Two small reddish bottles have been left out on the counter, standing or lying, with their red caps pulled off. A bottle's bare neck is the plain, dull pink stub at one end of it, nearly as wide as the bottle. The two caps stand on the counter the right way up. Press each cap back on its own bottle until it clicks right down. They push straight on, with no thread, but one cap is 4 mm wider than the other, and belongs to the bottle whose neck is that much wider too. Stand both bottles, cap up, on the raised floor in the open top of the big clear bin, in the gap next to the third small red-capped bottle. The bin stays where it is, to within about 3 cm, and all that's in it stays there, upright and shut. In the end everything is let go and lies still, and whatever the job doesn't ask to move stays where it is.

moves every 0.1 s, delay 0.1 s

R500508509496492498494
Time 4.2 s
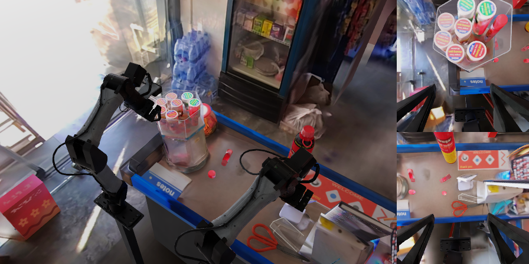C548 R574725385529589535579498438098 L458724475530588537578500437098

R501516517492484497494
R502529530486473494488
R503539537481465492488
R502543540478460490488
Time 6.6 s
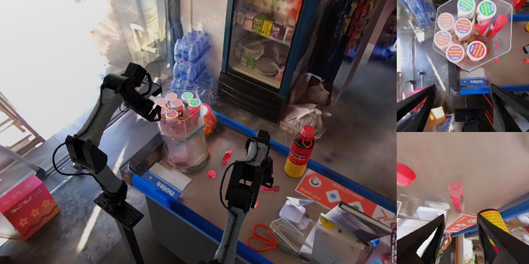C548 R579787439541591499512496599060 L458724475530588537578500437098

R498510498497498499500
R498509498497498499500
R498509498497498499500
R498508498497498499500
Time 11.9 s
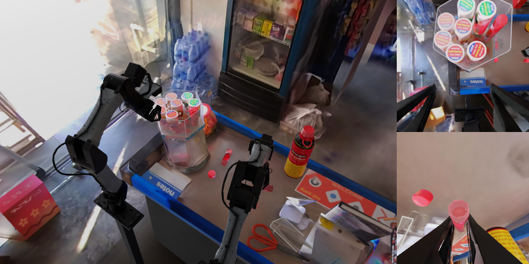C548 R568790436508600503518496598025 L458724475530588537578500437098

R451471515521513543500
R448471514521513545500
R446470511520513546500
R446469511519513546500
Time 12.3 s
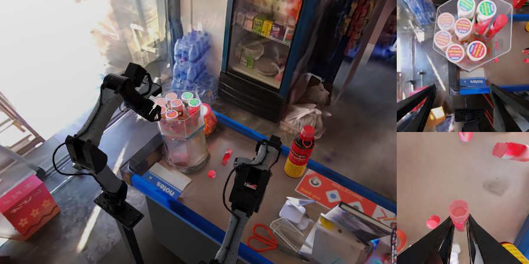C548 R555786439469593521534490594025 L458724475530588537578500437098

R446468511519513547500
R449470509518513547500
R452472507517512548500
R465488504513510542500
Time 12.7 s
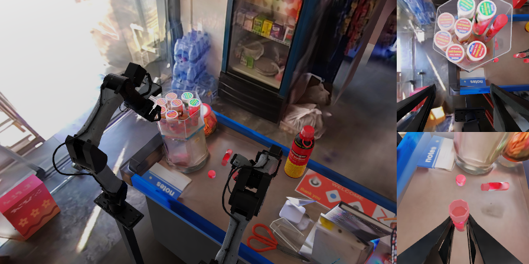C548 R542784442442571540547489587025 L458724475530588537578500437098

R477502500509508535500
R487508498504505525500
R491514496499503518500
R494513496498501512500
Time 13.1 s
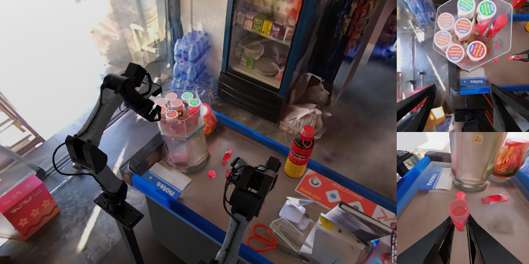C548 R536787444429547552556493582025 L458724475530588537578500437098

R496510496498501508500
R498506497499501506500
R498505497499501506500
R498504497499501506500
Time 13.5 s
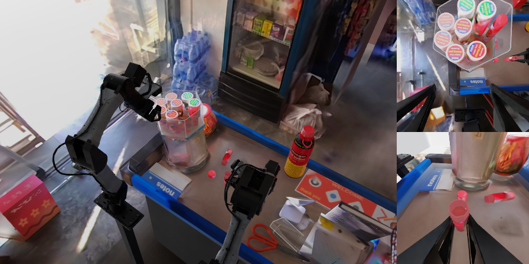C548 R535789444428545552557495582025 L458724475530588537578500437098

R498504496499501505500
R499504496498501505500
R499504496498501505500
R499504496498501504500
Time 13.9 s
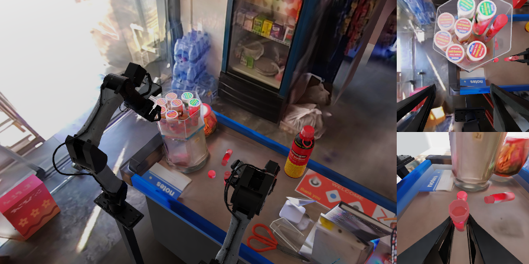C548 R535789444427544553557495582025 L458724475530588537578500437098

R499504496498501504500
R499504496498501504500
R499504496498501504500
R499504496498501504500
R500504497498500503500
R500504498
R500504499
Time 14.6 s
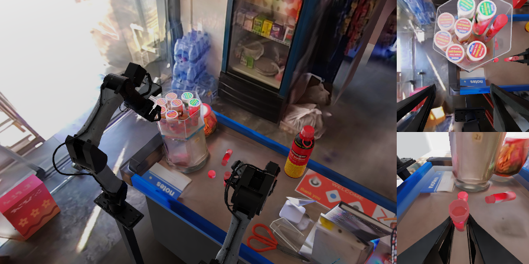C548 R535789443426542553557497582025 L458724475530588537578500437098

R501503500
R501504499
R501503500
R501503500
R501503500
R501503500
R501503500
R501503500
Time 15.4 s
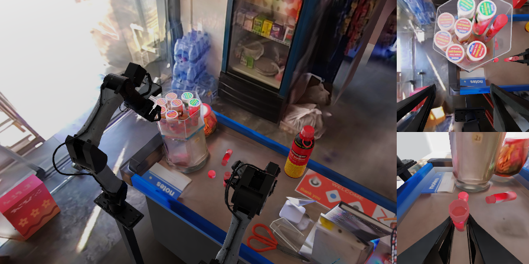C548 R534789443426541553557498582025 L458724475530588537578500437098

R502503501
R502503501
R502503501
R502503501
R502503500
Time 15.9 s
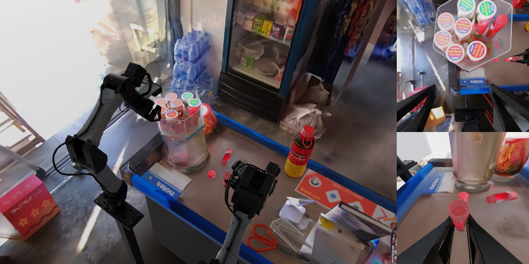C548 R534789443425541552557499582025 L458724475530588537578500437098

R502503500
R502503500
R502503500500501499530
R502503501500501499530
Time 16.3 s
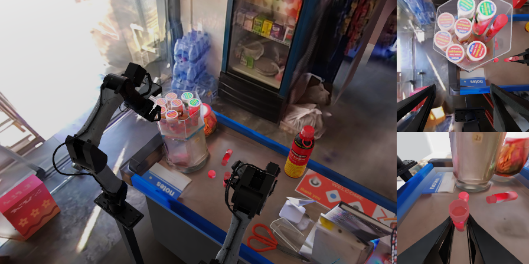C548 R535790443425542552557499582032 L458724475530588537578500437098

R500500500500500500515
R500495501
R499493501
R499492502
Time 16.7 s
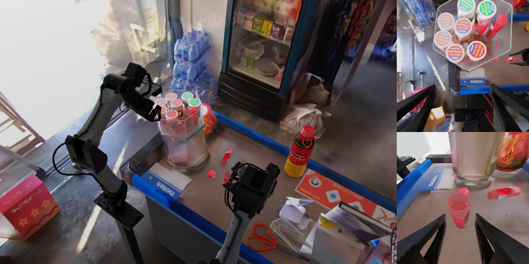C548 R535792443426544551557500582054 L458724475530588537578500437098

R505481498503500501531 L506494489500501500494
R511470493503500501531 L512487479500502499494
R522451489505500499514 L525480465502503498488
R530433490510499497500 L533473457505502496488
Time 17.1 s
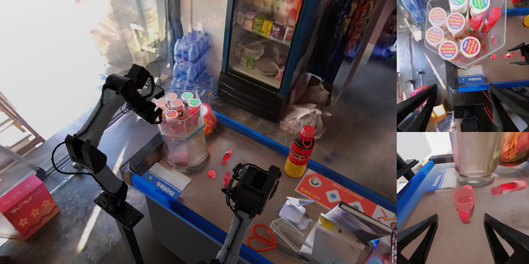C548 R537791437424545548558512581085 L462724469530590532574500432088

R530433488510509492500 L540484456505501494488
R527443486508519488500 L542495463505499493488
R517458474496530491500 L542517478504497494488
R512471467485538497500 L541537488501496497488
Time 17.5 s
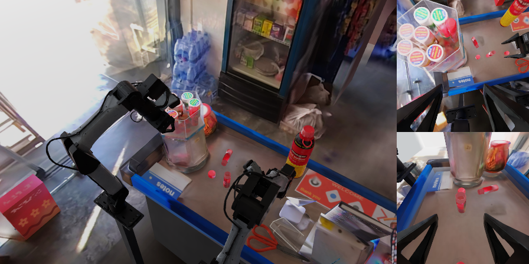C548 R547775432439550562570497572085 L480722454540586533565499424069

R512480464480543501500 L537549498500497499488
R514483465480545501500 L535551502501498500490
R517485465481547500500 L534554504501499501495
R519486465482548498500 L535557504501501501500
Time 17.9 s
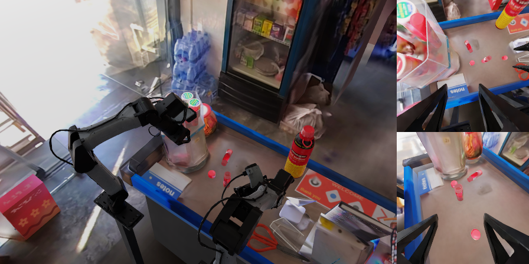C548 R550770420469565569593504537085 L494739454543584534564498424055

R519487467484546497500 L535558504501501501500
R517489467485544497500 L534558503500502501500
R513492474488536498500 L534557503500503501500
R511493479491530498500 L535558502500503501500
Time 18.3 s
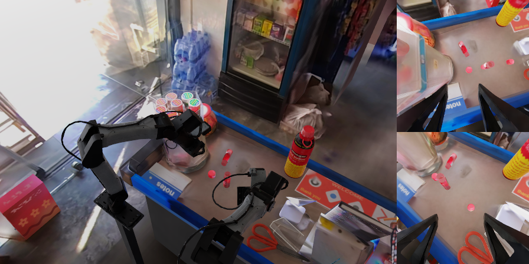C548 R555767410501578562600503495085 L508758456545582534562498421055

R508494486495522498500 L532560501501504501500
R505490491499516497500 L528562500501504502500
R502488495502510497500 L515559499501504503500
R500488497502507498500 L506554498501504503500
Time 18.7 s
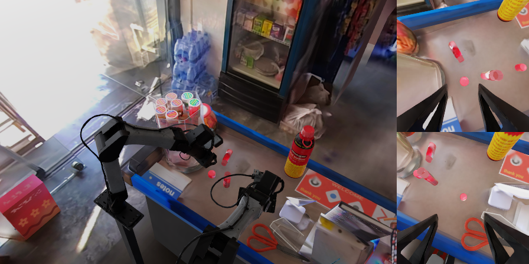C548 R558768406513583555597500477085 L519775457548581533559498419055

R498489500503504499500 L499540497501504502500
R496489502504502499500 L498529497501503502500
R496488504505501499500 L499517497
R495488504505500499500 L500511498
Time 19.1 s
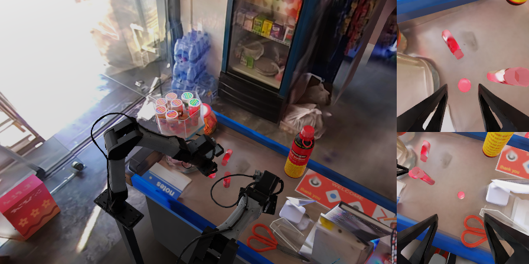C548 R558768404515584553596500473085 L519788457548582533557499418055

R495488504505500499500 L500508498
R495488504505500499500 L500507497
R495488504505500499500 L499507497
R495488504505500499500 L499507498
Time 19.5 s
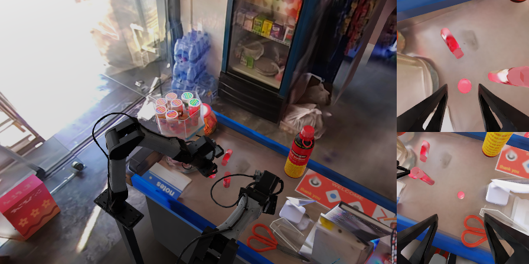C548 R558768404515584552596500472085 L519789457548582533557500418055

R495488504505499499500 L500506498
R496490503504500499500 L500506498
R497491503504500499500 L500505498
R497491503504500499500 L500504498
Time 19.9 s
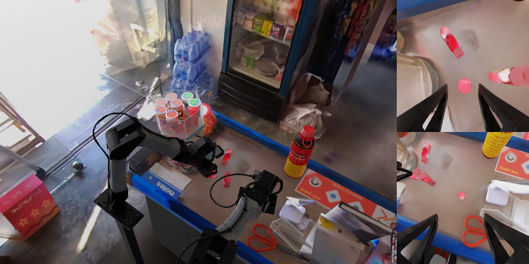C548 R558767405516583553596500472085 L519790457548582533557500418055

R497491503504499499500 L500504498
R497491503504499499500 L499504498
R497491503504499499500 L500504498
R497492503504499499500 L500504497
R497492503504499499500 L500504498
R498493503 L500504498
R498495503 L500504498
R498495503 L500504498
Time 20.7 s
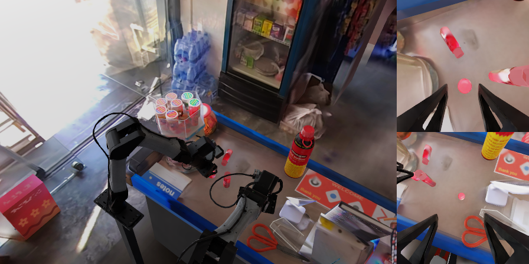C548 R558766405516582554596499472085 L519790457548582533557500418055

R498495503 L500504498
R498495503 L499504497
R498496503 L500503498
R498497502
R498499501
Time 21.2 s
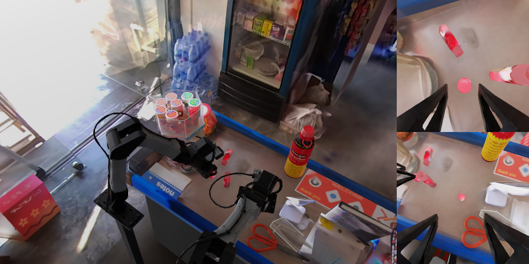C548 R558765405517582555596499473085 L519791457547582532556500417055

hold
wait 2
L501508499
L501516498
L499522497
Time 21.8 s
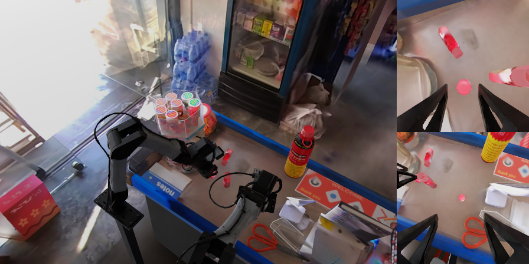C548 R558765405517581556596499473085 L520792457549581533556500417055

L498521497
L499514498
L499509499
L499506500
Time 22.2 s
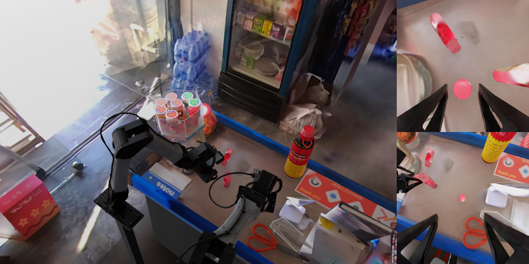C548 R557765405516581556596499473085 L520798456548582532555500417055

L499505500
L499503500499499500494
L498502500499499500494
L499501500499499500488
